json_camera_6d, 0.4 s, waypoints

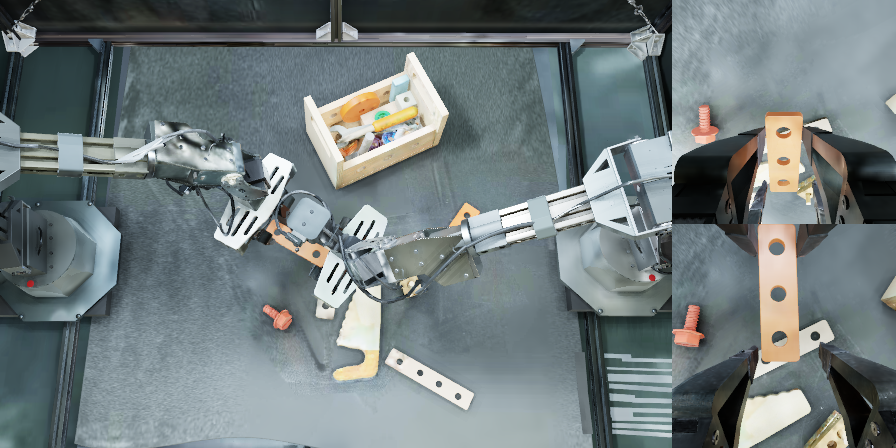R -17 47 965, -41 0 91, 51 -83 23, 49. L -95 9 971, 15 37 92, 50 -83 25, 28. Camera 1034, 0 -29 -96
{"right": {"position": [-0.017, 0.047, 0.965], "rotation": [-0.757, -0.557, -0.341, 0.508, -0.830, 0.229], "gripper": 0.049}, "left": {"position": [-0.095, 0.009, 0.971], "rotation": [-0.852, -0.421, 0.310, 0.500, -0.830, 0.247], "gripper": 0.028}}

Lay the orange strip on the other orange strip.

{"right": {"position": [-0.022, 0.046, 0.960], "rotation": [-0.749, -0.560, -0.354, 0.505, -0.829, 0.243], "gripper": 0.050}, "left": {"position": [-0.093, 0.008, 0.970], "rotation": [-0.852, -0.419, 0.313, 0.499, -0.832, 0.244], "gripper": 0.000}}
